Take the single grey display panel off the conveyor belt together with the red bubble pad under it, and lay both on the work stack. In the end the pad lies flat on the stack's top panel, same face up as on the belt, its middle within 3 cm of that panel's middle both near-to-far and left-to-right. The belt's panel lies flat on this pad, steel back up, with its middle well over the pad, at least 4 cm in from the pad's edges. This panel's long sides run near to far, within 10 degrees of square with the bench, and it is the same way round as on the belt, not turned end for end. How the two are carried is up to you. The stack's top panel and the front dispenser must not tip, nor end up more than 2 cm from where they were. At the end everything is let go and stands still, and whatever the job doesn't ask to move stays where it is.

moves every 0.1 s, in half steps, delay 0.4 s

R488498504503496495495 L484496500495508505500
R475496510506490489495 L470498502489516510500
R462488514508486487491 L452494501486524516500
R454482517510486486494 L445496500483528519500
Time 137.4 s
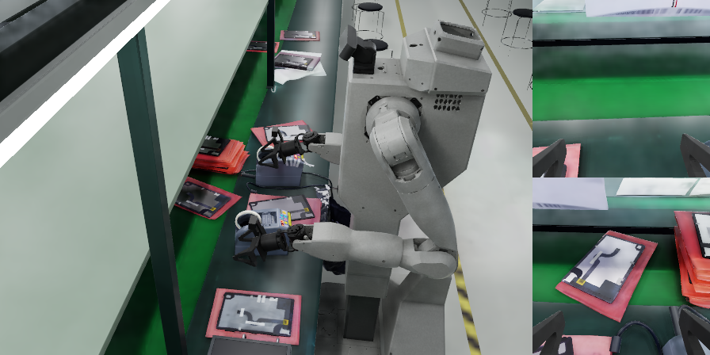C534 R493775693408537510511500599090e646780670 L474791577409537517518500598089e630779553

R454484519512486486491 L443496500481528519494
R454486519512484484494 L441494501481528521494
R455490521512484484492 L442494503481530521495
R453490521512484484495 L442496507481530519500
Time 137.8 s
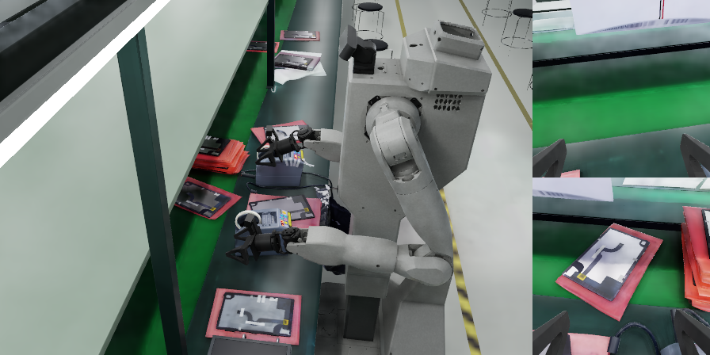C534 R488775694411546505504496600079e639782678 L466788579408528528531509595089e623781545

R452490519512484484492 L445496508479528519500
R451496524513482478495e418386791 L444496506481528521500
R446500532518478471493e394358805 L447496508481530521494
R437506540521476466495e371330811 L447498508481528519494
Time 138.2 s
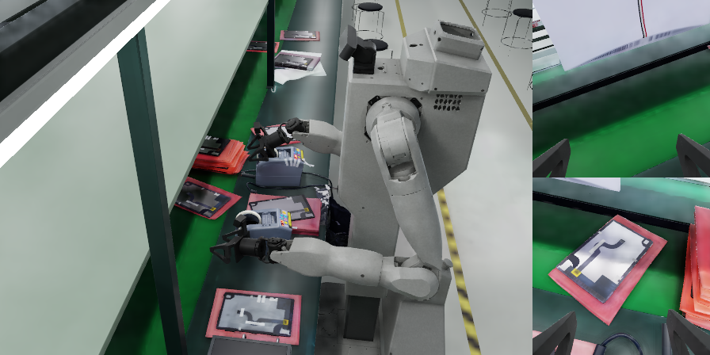C534 R479773696416554499493491599068e627783695 L455786579411518543546526585082e609781533

R427502551525474464493e348304808 L447496510479528519495
R422508562526472460500e334284798 L447496512481528521500
R420514575530472455495e326266781 L449498514481528521500
R416516589533472453500e319254762 L449500514481528519500
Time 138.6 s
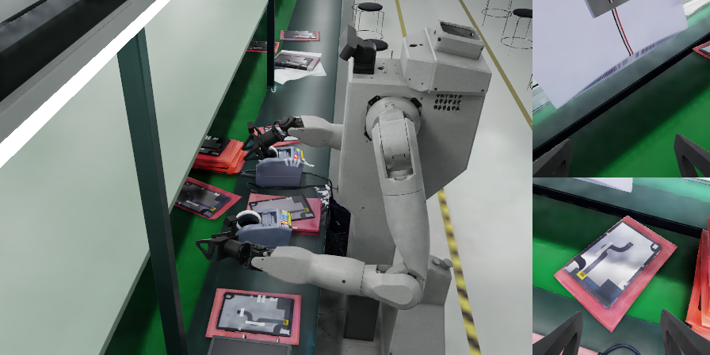C534 R475773694418557494485490598058e620777715 L445784582419511558556543570076e594780524

R412518602535474450495e314242740 L454500519481528519495
R410520617537474450500e312234716 L454498519481526521495
R423518623534480454500e339248690 L469500509488516512495
R436516629532488459500e362262670 L486502498494504503500
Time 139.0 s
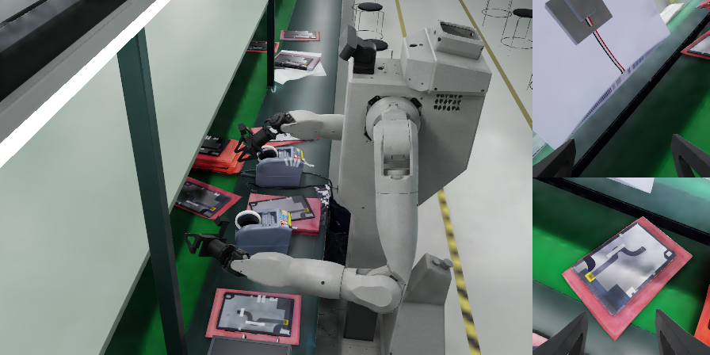C534 R468774690424563486473488596051e608768734 L436783587431507572561560552075e579778519

R447512633529492463500e383274653 L499510494
R456506636528498470500e405288636 L504514497
R448510639529496467500e402304616 L490512512491512505500
R453506634526498472500e418320599 L490510512491512505500
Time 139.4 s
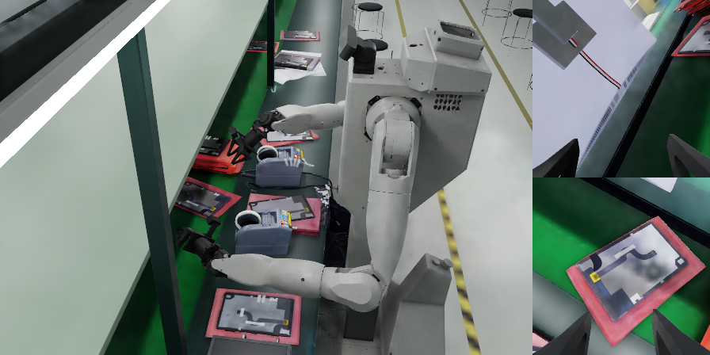C534 R463776687431570481462486591048e595757747 L429781589439506579559570540068e568776518

R445510630526494470500e409332582 L474502518488518512500
R440516624525490466500e401336567 L469496525485522519500
R435522619527486464500e389338557 L463498536481526521500
R432530615527484462500e382340546 L468498545483526521500
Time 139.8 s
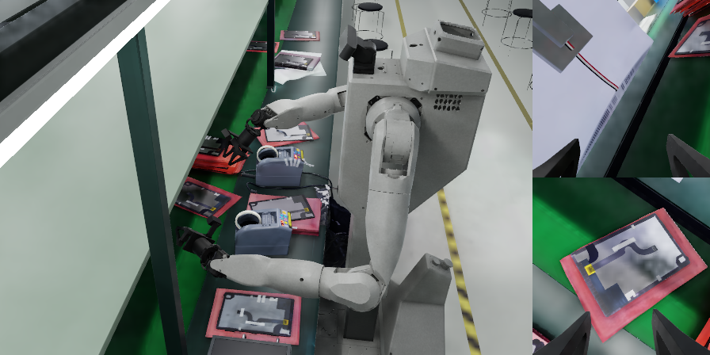C534 R459778691437576483456484588048e586745755 L430785593444509582561572534068e564775519

R430536612528480459500e372340535 L474502553483528523500
R430544612530478457495e368348524 L483508563483526521494
R428550612532476457495e365354514 L489508574485526519494
R433542609530478459500e376362511 L496504555492518511500e455484513
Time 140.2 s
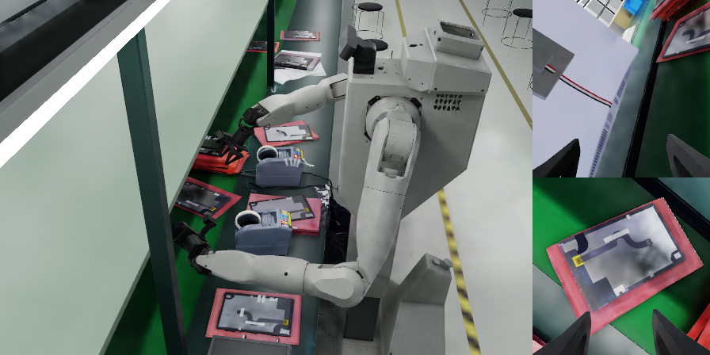C534 R455781694445582484450483585048e577735760 L424783600459511591552584513068e552773522

R435546607530478459500e375368503 L496506553492516511500e457482509
R439550602530476459500e374374495 L496514551486518516500
R444544595529478463500e381384492 L494518541486516514500
R446546587529476463500e384396483 L496512553492516511500
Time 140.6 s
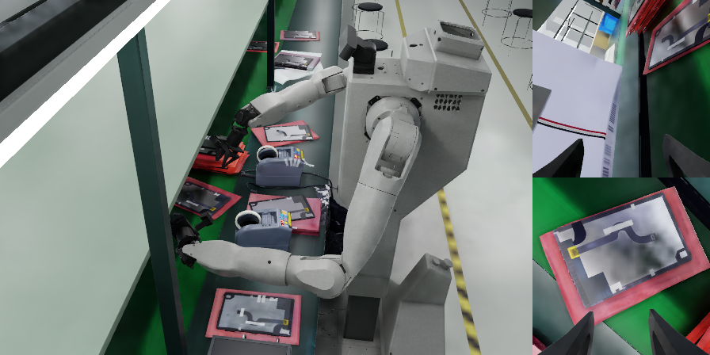C534 R452786696453587484443484581043e570729761 L424785613472515595544590499062e542770527

R450550582527476464500e387408477 L502518568490520514500e453478521
R453544576525478468500e397422473 L506522570488520514500e451474513
R458544567524478470500e406440468 L500520555488518514500
R462540554522480474500e416458464 L489516550490516516500
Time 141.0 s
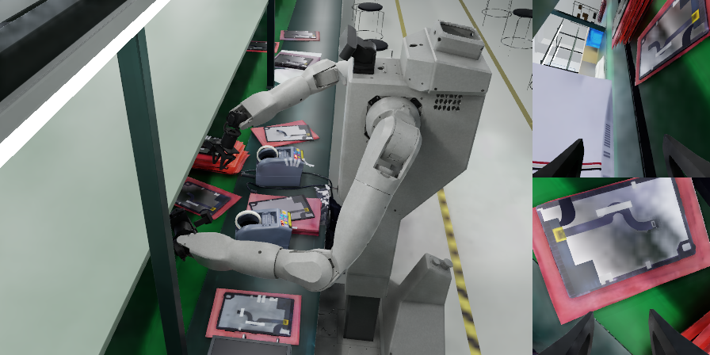C534 R449793701464592487436485575043e561721761 L423788621481520596534593488062e535768531

R465530538517484479500e432476464 L494524552486516514500
R470518515510490488500 L498526555486516514495
R481516497503490493500 L496524557490516516495e443458527
R496528501505492491500 L499534559486518514500e443458535
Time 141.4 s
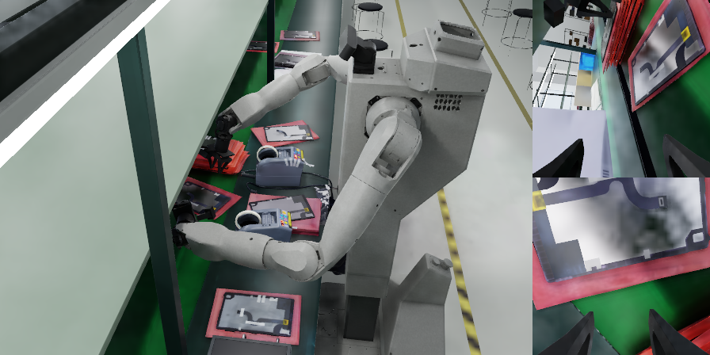C534 R446803709481598494425489565043e550715757 L426793636493525597523595478062e526763535

R497514505503496495500e494520487 L493518535489510510500
R497512505503496495500e498526488 L491510534495508509500
R498518502501498494500 L497518537495510509500e468476531
R509530505503498491500 L501536534489510510500e464470530
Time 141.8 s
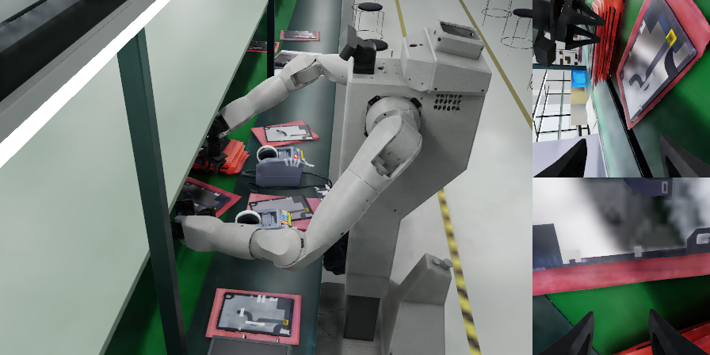C534 R443808710489599499420492559043e541714752 L429802648503533594511594466057e517757539

R508526501501496492500 L499522533493508507500
R502512502 L491502522497504507500
R498506502502500498500e505522493 L494506515497504505500
R501508506e507524495 L498512514e479478511
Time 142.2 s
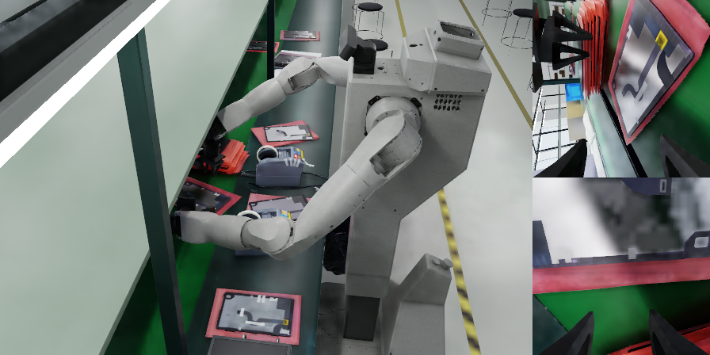C534 R441810711492600501418492557043e539716749 L430807654508538592503592462057e511753545

R509518503499500496500 L501520510496502503500e477474510
R514522502499498494500 L495510507495504505500
R507514503 L489500510497502505500
R501506504502500498500 L492504511497502505500
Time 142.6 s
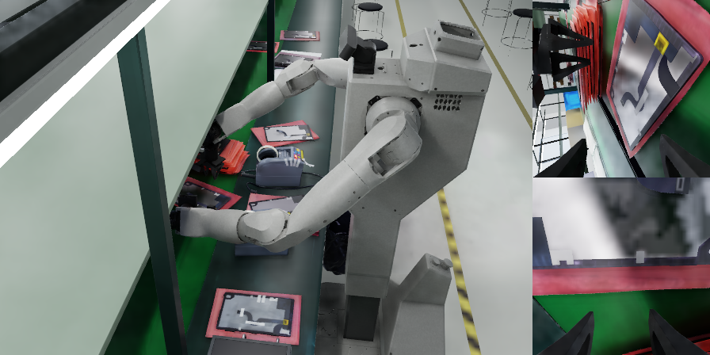C534 R440811711492600502416492554043e538718747 L429808659509538592499592462057e508750549

R501504504e503516493 L500510512e484482513
R500502500e505518495 L501510508e483480507
R506508501 L496506501
R511510504 L488494498
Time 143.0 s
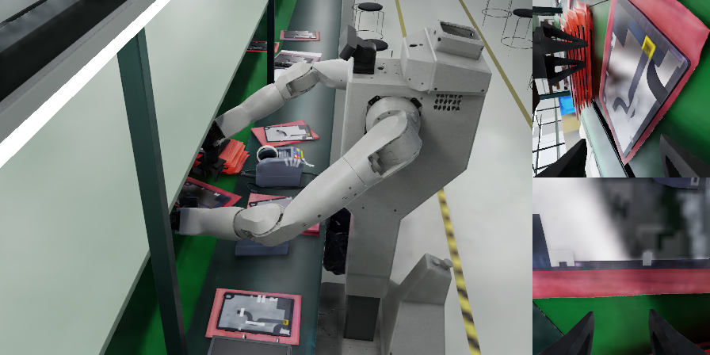C534 R442815711495600502416495553043e538720746 L429809661510540591496592460057e505747551

R507506505 L490496498
R505500505 L495500497
R503500506 L497502496
L497502496
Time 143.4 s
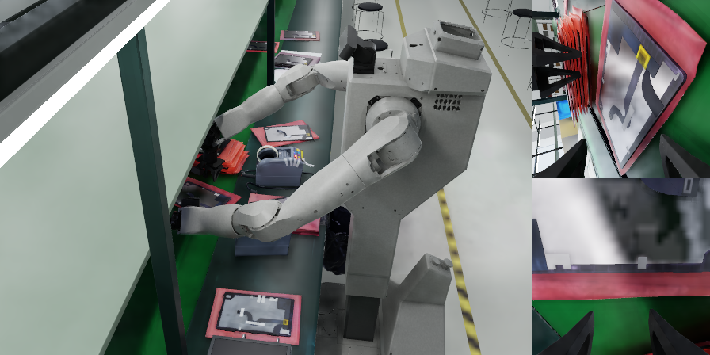C534 R441815710495600503415494552043e538721746 L431812662511541590496591459057e503745552

hold
R500520498 L499516492
R497534496 L498528488
R499532496 L499526490
R500528490 L506522501e492492511
R497524492 L511522508e490490514
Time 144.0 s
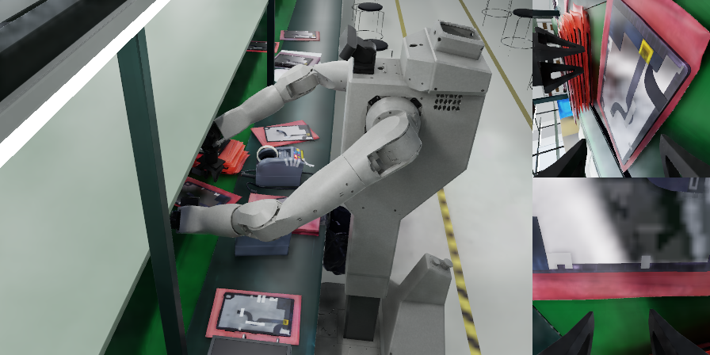C534 R442815711496600503416495554043e538722745 L430811662511541591496591460057e503745553

R495518497 L505514509
R500516498 L498502510
R502514498 L499506508
R502514498e505518493 L503510506
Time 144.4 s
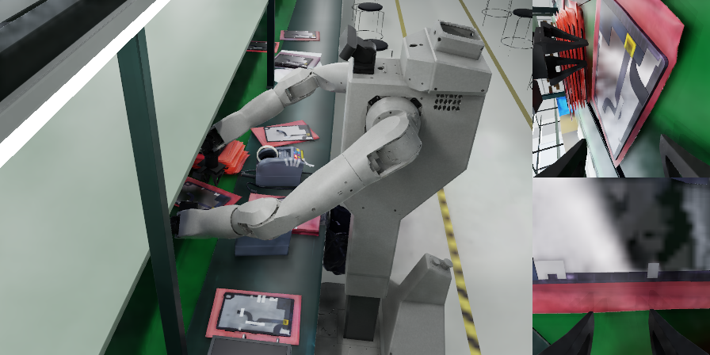C534 R442821710496600503416496554043e538725743 L431818660511542590497591458057e503745554

R502516498e505520491 L503510504
R506520497 L503510504
R506518497 L504510501
R505514495 L506508501
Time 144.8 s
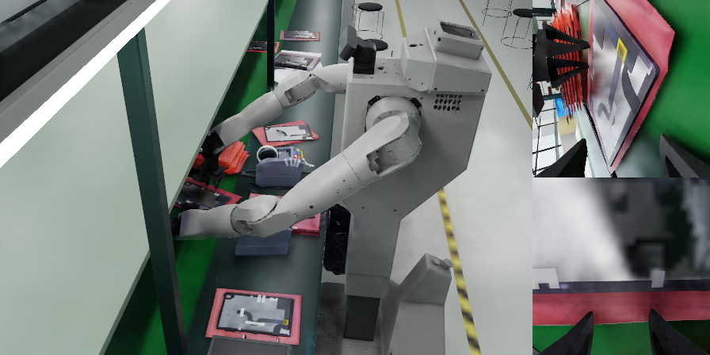C534 R442824711496600503416495554043e538727742 L429818661510541591496591459057e502745556

R507512495 L504506501
R507514495 L504506501
R507512495 L504506501
R507512495 L504504501
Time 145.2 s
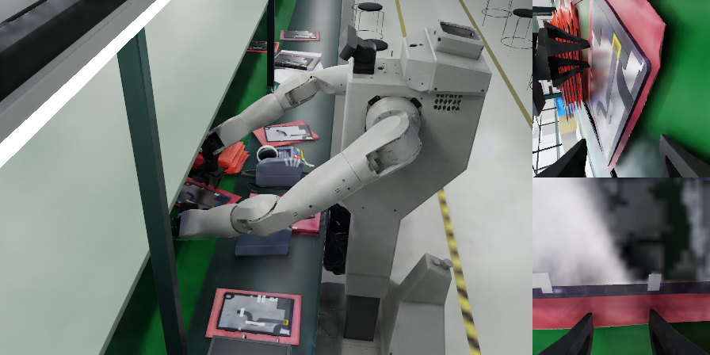C534 R441825711496600502416495554043e539728742 L429818662510540591496591460057e502745558

R507512495 L504504499
R507512495 L504504499
R507512495 L502504500
R508512497 L502504500
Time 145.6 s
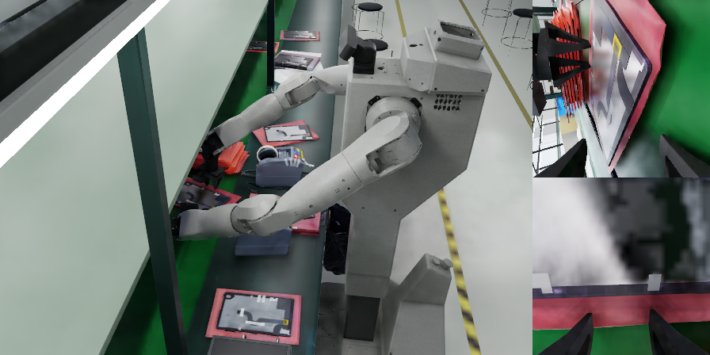C534 R441825711496600502416495554043e539728742 L429818662510540591496592460057e502745558

R506512497 L504504499
R506512497
R507512495
R507512495
R509520495 L510498513
R512528496 L518494526
R512528496 L516496528
R512524496 L519496530502502500500
R511524494 L514494526
R511524494 L512492526504500499500
R511524494 L512488528508500499500
R511524494 L512486528510500499500
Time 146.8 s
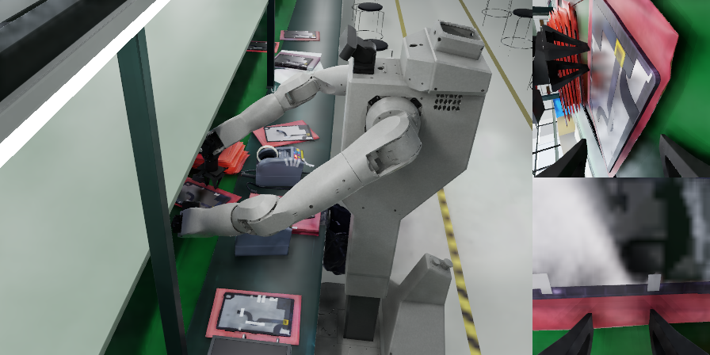C534 R441825711496600501417496555043e539729742 L431818665509542590496591458056e502745558

R511524494 L510480527510500499500
R511524494 L511474531514500498500e495496507
R511524494 L512470537516500498500
R511524494 L514464538516502498500
